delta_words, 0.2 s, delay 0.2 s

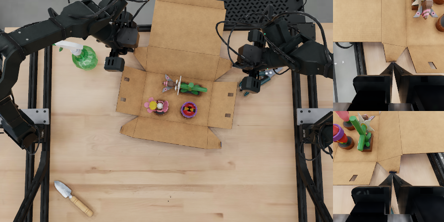R 211 789 224, -56 82 9, 16 0 99, 0. L -141 788 278, 38 92 -6, -15 -1 -99, 0. Camera 847, -2 100 9, 100 2 0

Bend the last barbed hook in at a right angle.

R left 1 up 1 tipaway 0 L right 1 up 1 near 1 tipaway 0
